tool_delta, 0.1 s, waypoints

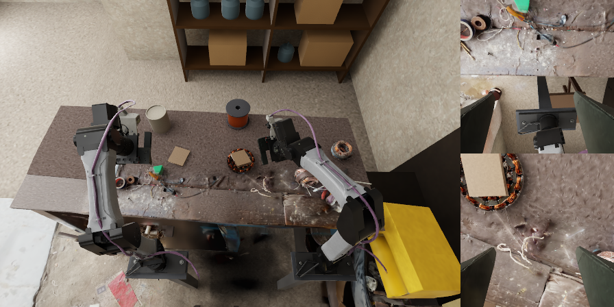R 157 820 513, -22 79 58, 95 4 30, 87. L -326 691 417, 3 89 45, 100 -2 -2, 87. Camera 995, -1 84 54, 100 2 0

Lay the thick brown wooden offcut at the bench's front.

R510470536498501500500
